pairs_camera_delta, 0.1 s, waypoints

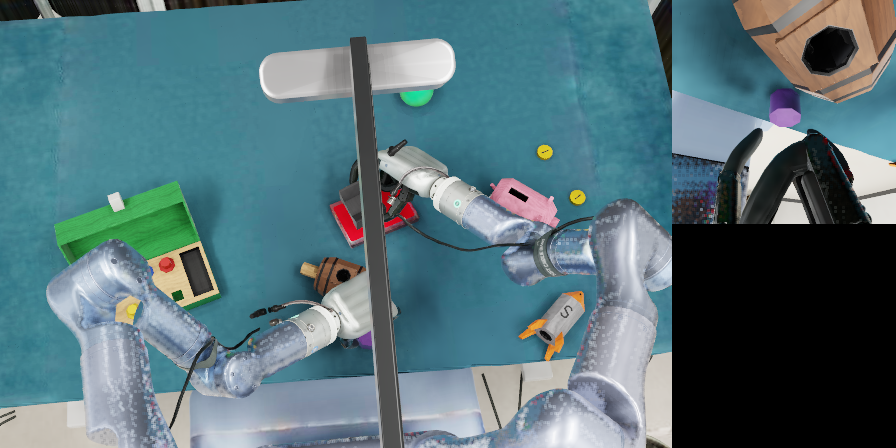R 48 -38 1345, -74 52 43, -45 -86 25, 61, tips -13 86 130, -24 136 147, -25 78 85, -39 80 71, -56 81 63. L 50 170 1307, 28 69 67, 82 -53 21, 43, tips 33 89 125, 54 128 142, 40 78 77, 54 79 64, 69 81 54. Camera 1331, 0 -35 -94

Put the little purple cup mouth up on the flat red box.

R: position x=+1 y=+1 z=+4 rotation rx=-1.5 ry=-0.5 rz=+1.1 grip=-47 thumb thumb_x=+0 thumb_y=+0 thumb_z=+0 index index_x=+0 index_y=-1 index_z=+0 | L: position x=+0 y=+0 z=-1 rotation rx=+0.1 ry=+0.2 rz=-0.1 grip=+8 thumb thumb_x=+0 thumb_y=+0 thumb_z=+0 index index_x=+0 index_y=-1 index_z=+0 middle middle_x=+0 middle_y=+0 middle_z=+0
